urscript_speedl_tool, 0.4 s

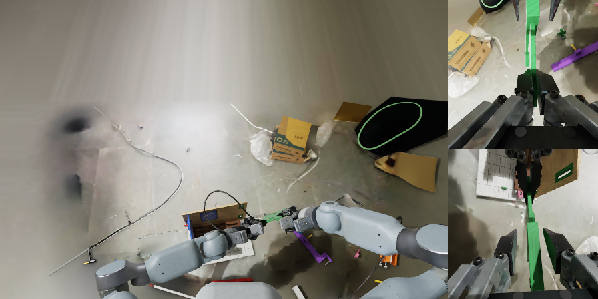R 208 1264 390, -43 87 25, -28 -39 87, 32. L 158 1305 393, 71 53 46, 28 38 -88, 5. Camera 1564, -1 87 50, 100 2 0

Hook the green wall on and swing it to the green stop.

speedl(in_tool([-0.001, 0.001, 0.009, 0.00, 0.00, -0.01]), a=5) # right
rq_move(255) # right
speedl(in_tool([0.000, 0.000, 0.000, 0.00, 0.00, 0.00]), a=5) # left
rq_move(255) # left
